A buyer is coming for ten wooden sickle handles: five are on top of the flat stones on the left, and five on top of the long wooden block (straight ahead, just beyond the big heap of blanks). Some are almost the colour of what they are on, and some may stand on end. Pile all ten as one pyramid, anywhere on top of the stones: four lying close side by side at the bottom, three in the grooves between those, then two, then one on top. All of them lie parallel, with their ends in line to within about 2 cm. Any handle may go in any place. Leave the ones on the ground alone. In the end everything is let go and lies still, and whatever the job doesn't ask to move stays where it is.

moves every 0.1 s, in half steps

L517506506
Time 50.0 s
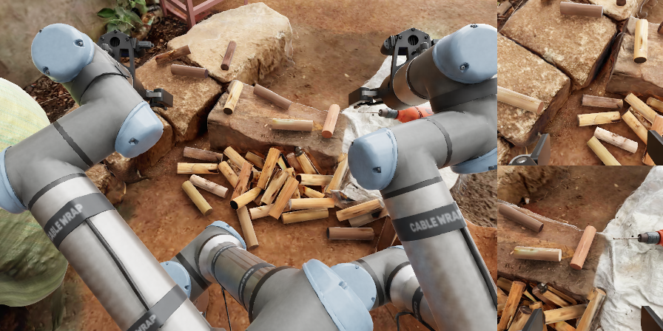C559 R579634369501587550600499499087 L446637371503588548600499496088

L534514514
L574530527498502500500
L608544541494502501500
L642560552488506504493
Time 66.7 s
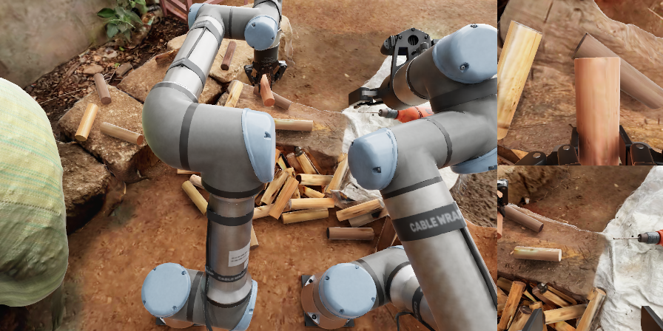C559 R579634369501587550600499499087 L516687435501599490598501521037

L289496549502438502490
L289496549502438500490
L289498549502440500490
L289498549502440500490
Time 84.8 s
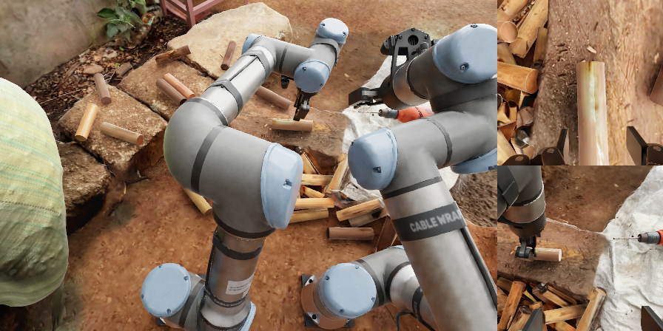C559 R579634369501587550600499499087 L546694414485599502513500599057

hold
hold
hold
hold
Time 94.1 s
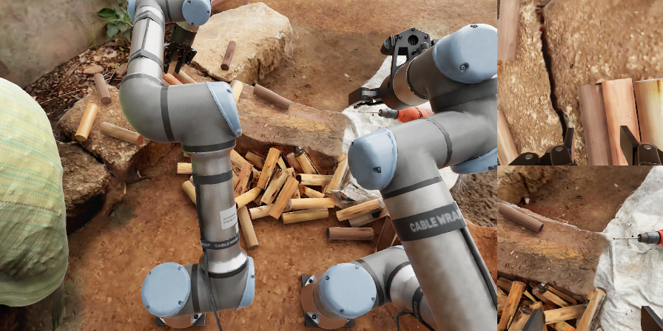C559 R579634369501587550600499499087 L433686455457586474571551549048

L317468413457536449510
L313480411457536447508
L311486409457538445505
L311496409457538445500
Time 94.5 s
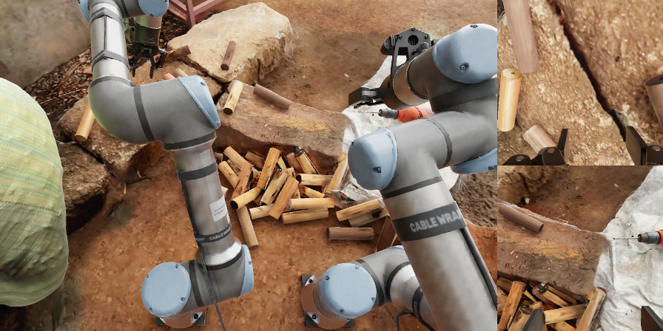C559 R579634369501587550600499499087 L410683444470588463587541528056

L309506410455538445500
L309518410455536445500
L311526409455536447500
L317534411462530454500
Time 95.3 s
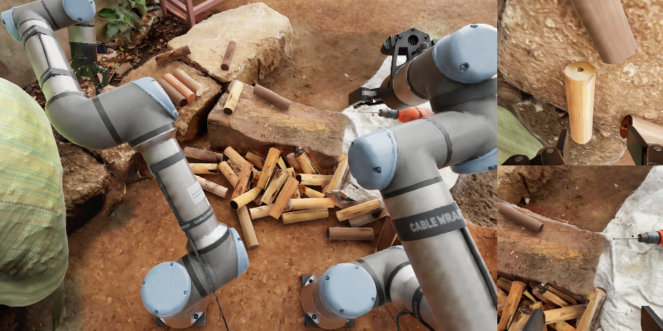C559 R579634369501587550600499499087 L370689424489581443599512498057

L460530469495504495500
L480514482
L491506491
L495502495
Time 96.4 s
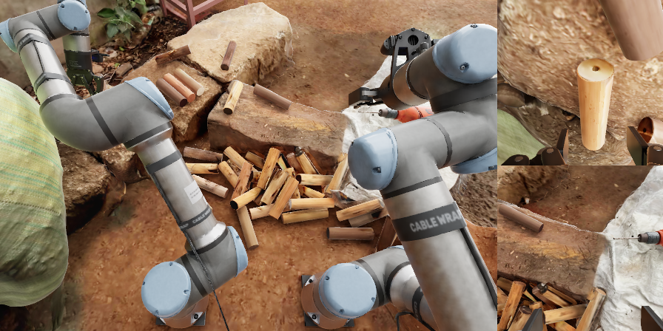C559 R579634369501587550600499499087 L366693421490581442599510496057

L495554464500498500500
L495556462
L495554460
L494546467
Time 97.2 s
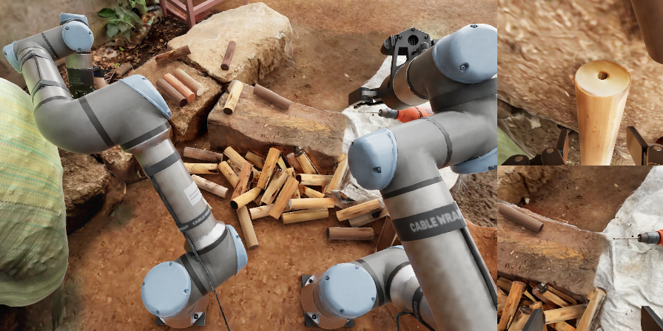C559 R579634369501587550600499499087 L364704414490581442599510497057

L499510492
L499506496500500500460
L499504496500500500460
L500502498500500500460
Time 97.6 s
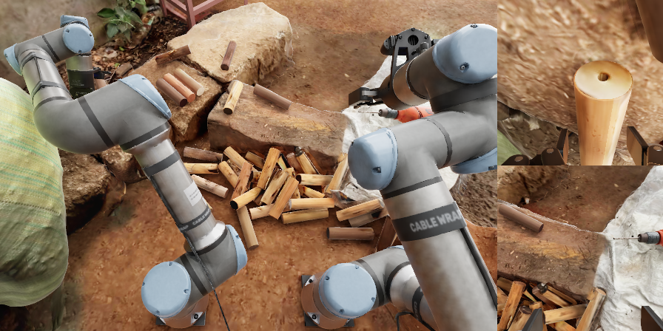C559 R579634369501587550600499499087 L364705413490581442599510497052

hold
L500500498500500502460
L500500500500500500465
L500498500500500500465
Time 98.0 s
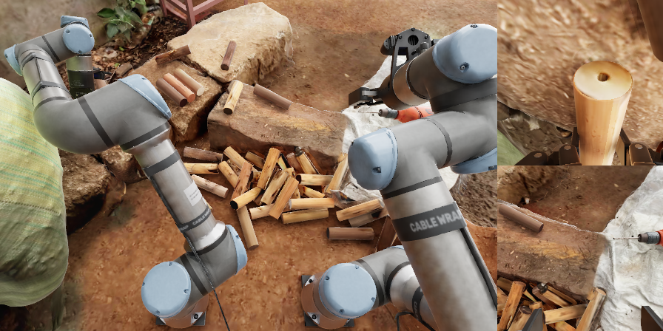C559 R579634369501587550600499499087 L364705413490581442599510497035

L500498500500500500465
L500482500
L500464500
L504428501
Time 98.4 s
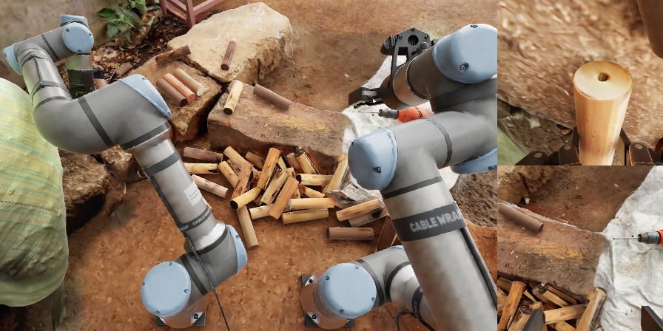C559 R579634369501587550600499499087 L364703413490581442599510497035

L511396505
L540394515
L568402528
L613428544
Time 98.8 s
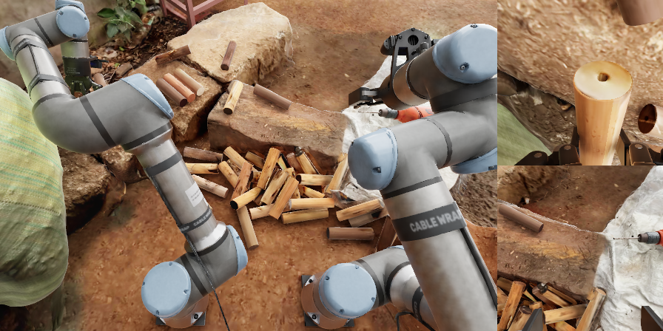C559 R579634369501587550600499499087 L368691414490581442599510497035

L645452558
L657472560503492494490
L657484562504482487490
L640494555511464472490
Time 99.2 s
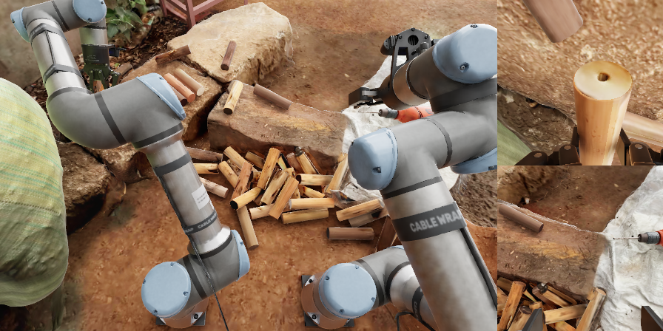C559 R579634369501587550600499499087 L385687421494581442600508500035

L623500547515448460490
L608502543520434449490
L598500540523426443490
L592500539523422441490
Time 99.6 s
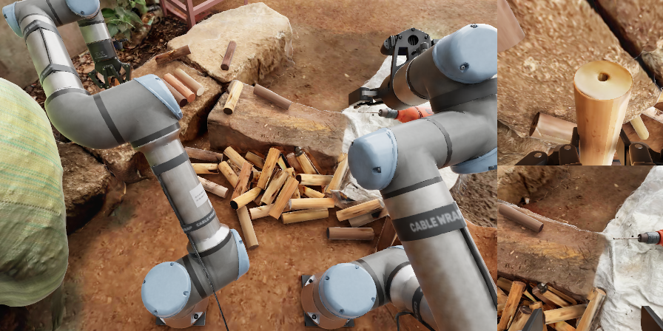C559 R579634369501587550600499499087 L399687426523584451596488524035

L590498539524420438490
L588498541524420438490
L588494541524420438490
L582502540520436451490
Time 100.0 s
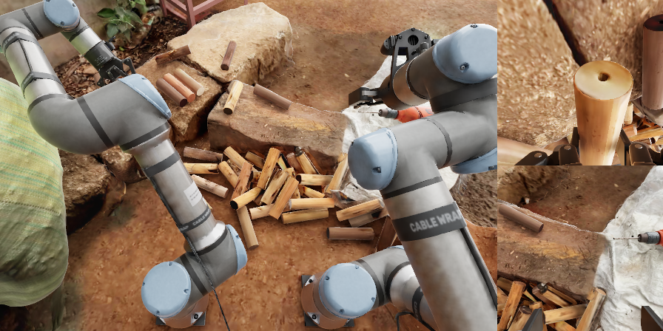C559 R579634369501587550600499499087 L410687431557577472577462551035

L577510536515450462490
L556510527509468477490
L539508517506482487490
L521504509503490494490
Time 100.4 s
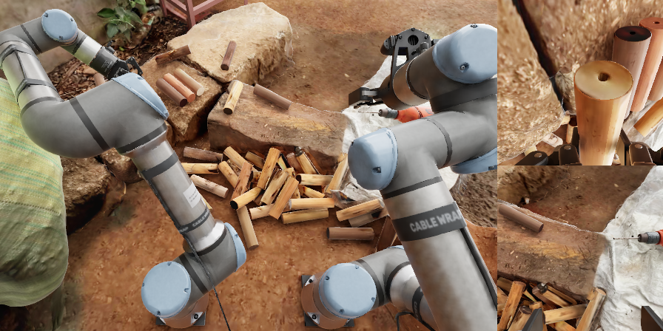C559 R579634369501587550600499499087 L418688434569571486562450560035

L511502505
L504500501
hold
hold
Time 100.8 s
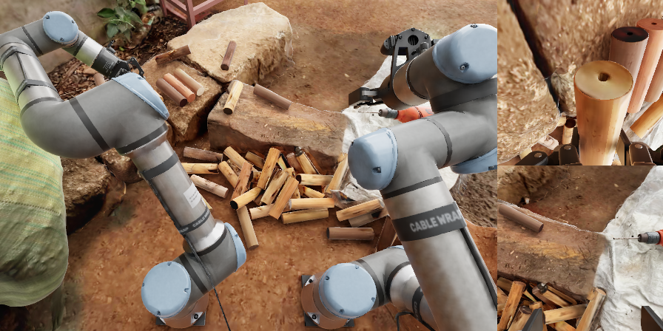C559 R579634369501587550600499499087 L419688435570570488561450561035

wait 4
L515508506502500498490
L528516511
L542528517505500495490
L553538519507500495490
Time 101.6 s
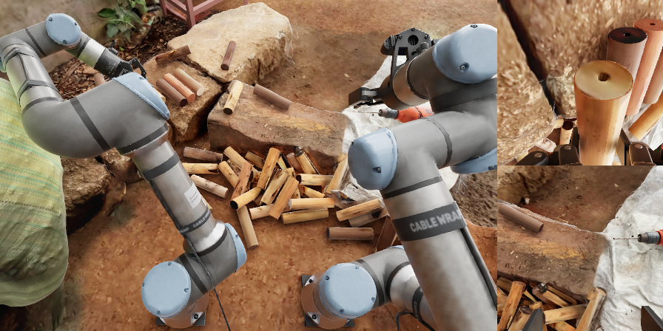C559 R579634369501587550600499499087 L421690436571569489560448561035

L551544520507500495490
L544548516505500495490
L536546514
L527544509
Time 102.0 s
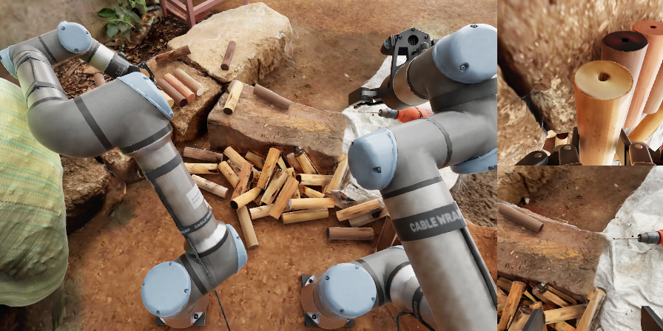C559 R579634369501587550600499499087 L426695438572568491559446559035

L519536508
L513530504
L508522503500500500514
L506516501500500500509
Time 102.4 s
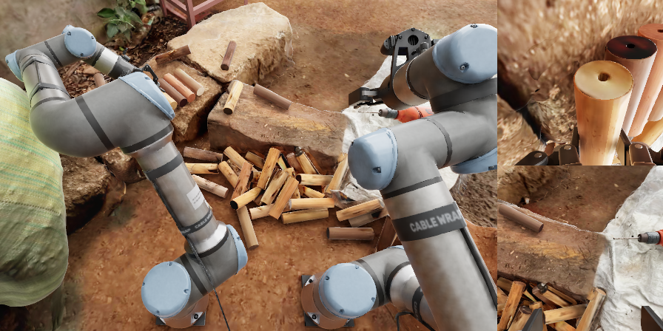C559 R579634369501587550600499499087 L428698438572568491559445559035

L504510501500500500509
L504506501500500500509
L502504500500500500508
hold
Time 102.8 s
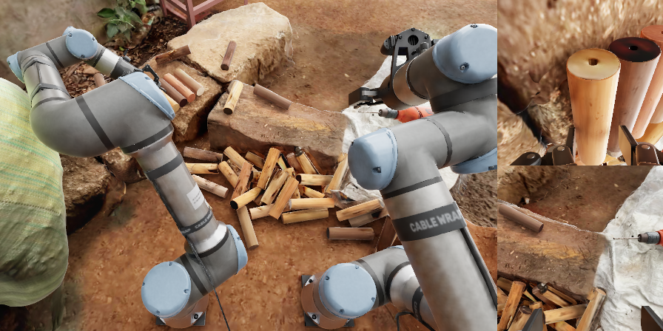C559 R579634369501587550600499499087 L428699438572568491559445559044

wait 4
L492486497
L481472494
L447452497501502504500
L413436501501502508500
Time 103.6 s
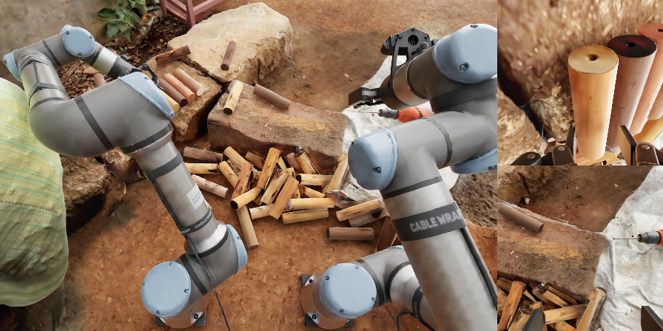C559 R579634369501587550600499499087 L426696438572569491559445559043

L371442519504506530509
L341456535507510552509
L317470550511514571514
L304482560513516587514
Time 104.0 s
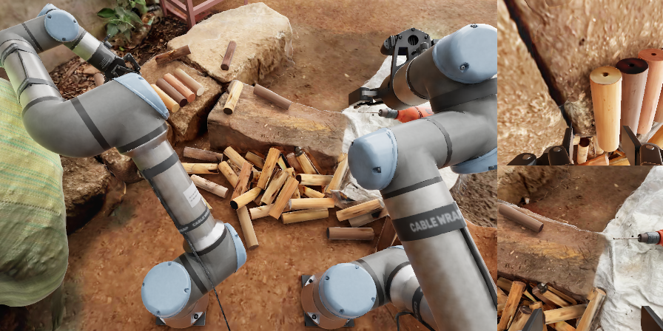C559 R579634369501587550600499499087 L409690441558581491571456555050

L295486567514516595509
L293488571515516599505
L300492572513514589500
L307494569512512577500
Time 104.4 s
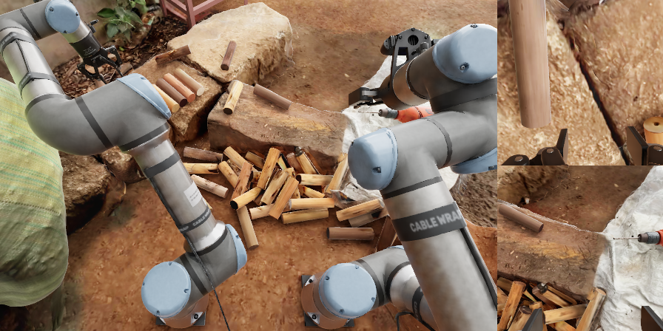C559 R579634369501587550600499499087 L384689449522597493586484548057

L346508556509508555500
L383522543505506536500
L425522528503504520500
L456520516501502510500
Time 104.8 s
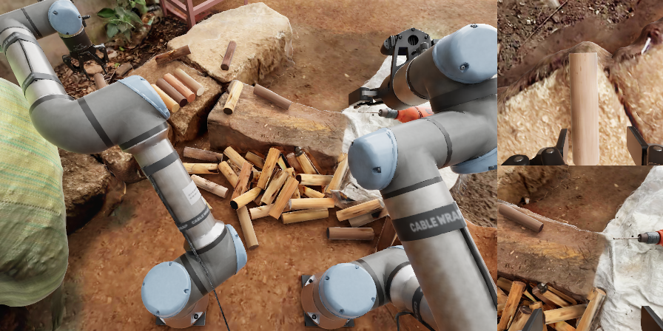C559 R579634369501587550600499499087 L369690455504600496589499545057

L475514507
L486510504
L492506501
L494506501
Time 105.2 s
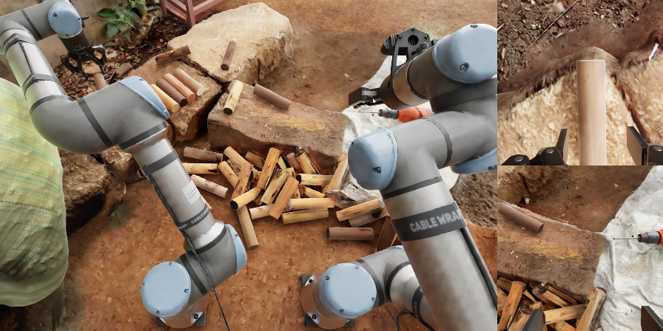C559 R579634369501587550600499499087 L367691456502600496590500545057

L496504501
L496504501
L496504501
L498504500
L498504500
L498504500
L498504500
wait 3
L500518498
L501534496
L501552496
L503564496
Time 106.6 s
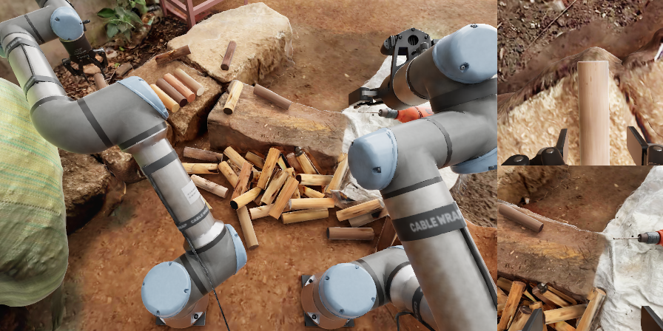C559 R579634369501587550600499499087 L367696456502600496590500545057

L503562496
L503560496
L503550496
L502542498
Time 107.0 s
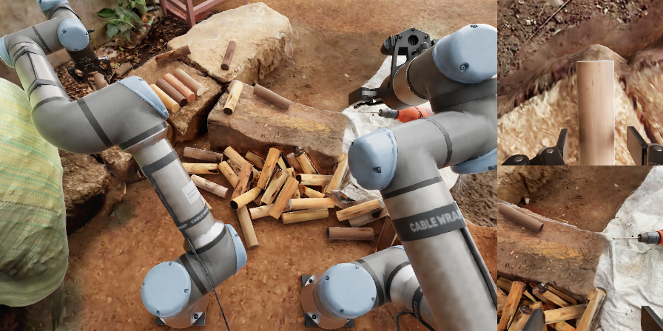C559 R579634369501587550600499499087 L367703455502600496590500545057

L502530498
L502522498
L502514498
L500508498
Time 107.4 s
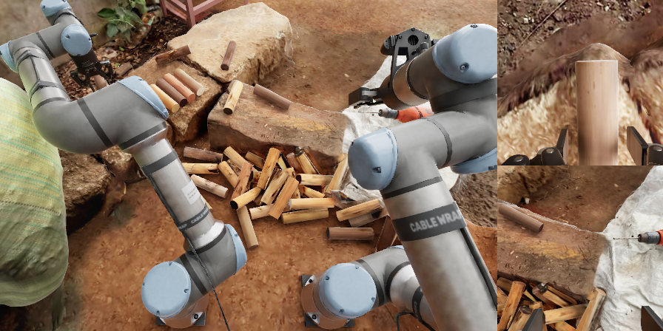C559 R579634369501587550600499499087 L367707455502600496590500545057

L500504500500500500460
L500500500500500500460
L500498500500500500460
hold
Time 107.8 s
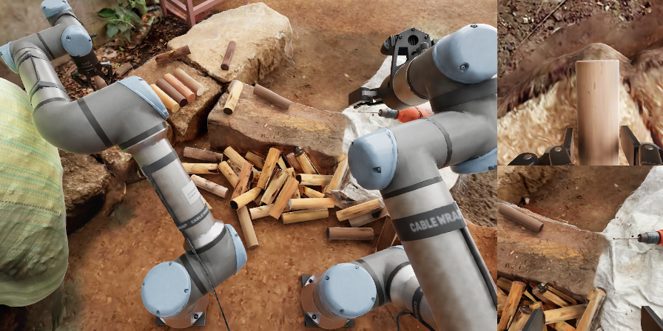C559 R579634369501587550600499499087 L367707455502600496590500545041

L500498500500500500460
L500500500500500500465
L500500500500500500466
L502482500500500500466
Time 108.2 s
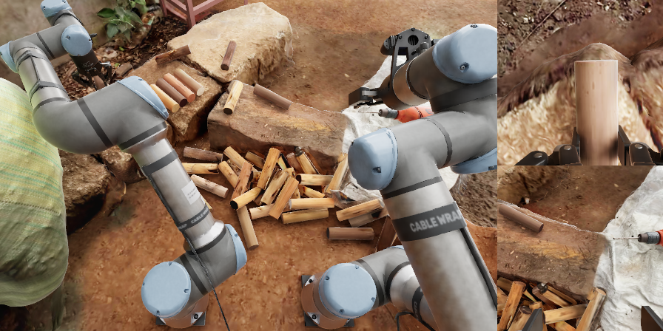C559 R579634369501587550600499499087 L367707455502600496590500545035

L502466500
L528438494
L555414491500496500490
L603406483502488502490
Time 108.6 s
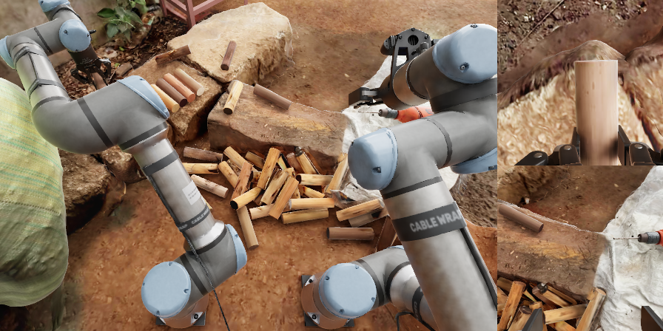C559 R579634369501587550600499499087 L369701454503600495589500545035

L640406476502478504490
L671416468502470504490
L687424464502466504490
L697430463502462504490
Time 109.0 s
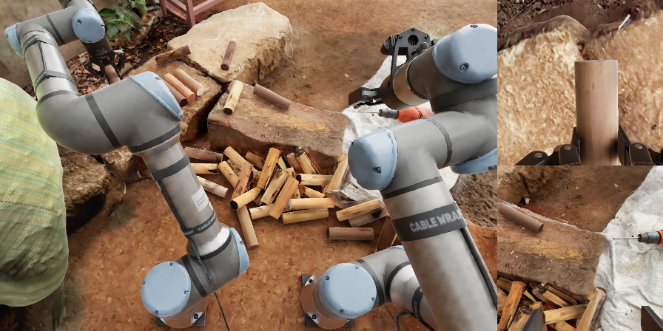C559 R579634369501587550600499499087 L388691451502600496584501554035

L701432460502462504490
L697438461502464504490
L691440461502468504490
L659458467502476504490
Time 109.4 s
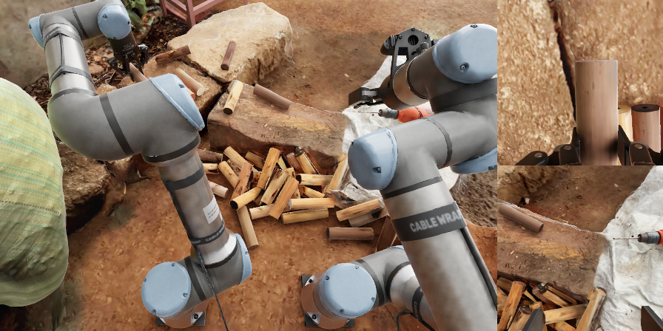C559 R579634369501587550600499499087 L411683446501600497575501566035

L630474473502484502490
L588486483502490502490
L555492489
L531496494
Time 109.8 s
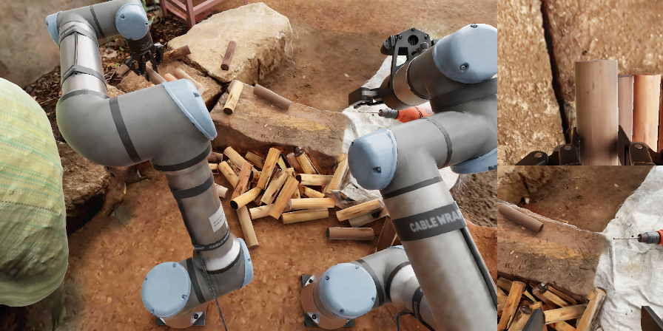C559 R579634369501587550600499499087 L423681444500600498571502570035

L516496496
L508498499
L506498499
L504498499
L504498499
L502498500
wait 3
L512512498
L522526497
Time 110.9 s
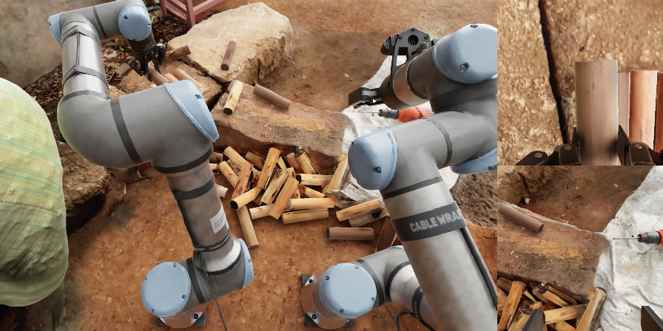C559 R579634369501587550600499499087 L425681444500600498571501571035

L530544496
L534556496
L530562496
L524564497500498500490
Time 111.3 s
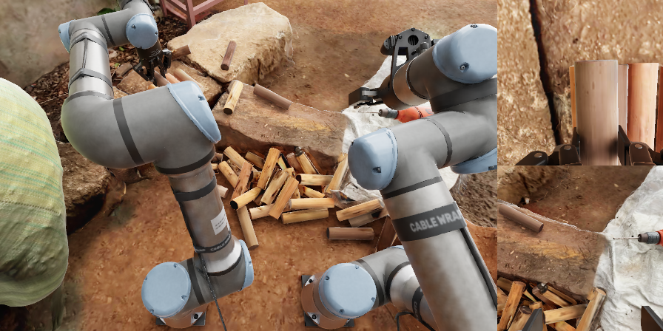C559 R579634369501587550600499499087 L429687443500600498571501571035

L516558498
L510552499
L506542499
L502534500
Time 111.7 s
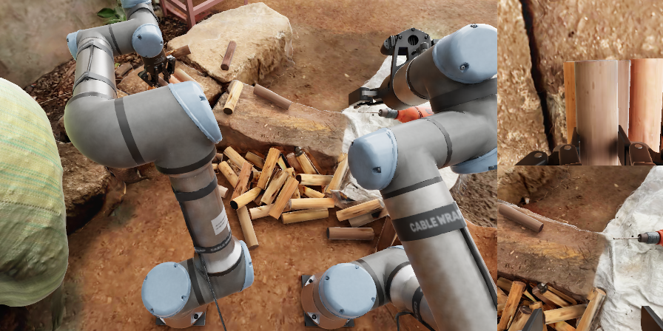C559 R579634369501587550600499499087 L430693443500600499570501571035

L502524500500500500514
L500518500500500500509
L500512500500500500509
L500508500500500500509
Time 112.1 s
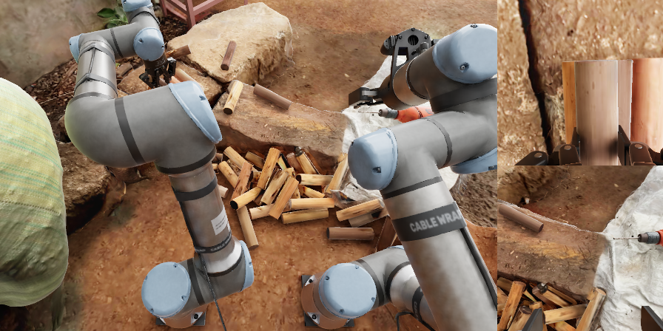C559 R579634369501587550600499499087 L430695443499600499570501571040

L500506500500500500509
L500506500
L500504500
hold
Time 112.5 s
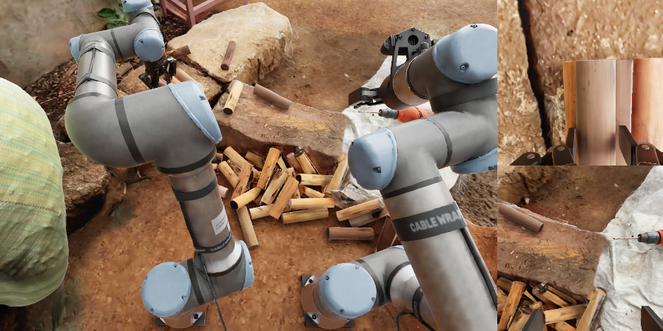C559 R579634369501587550600499499087 L430695443499600499570501571044

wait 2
L500484500
L500464500
L483442474498498502500
L465422450501494504500
L435432405502480512511
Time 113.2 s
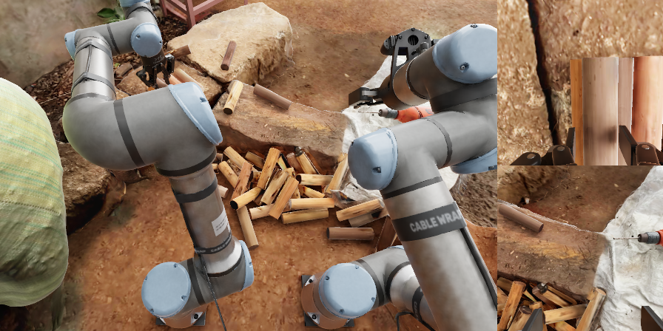C559 R579634369501587550600499499087 L429689441499600499569502572044

L410448368503466520511
L392470338504454528514
L382484322506446531514
L380496320506446533507
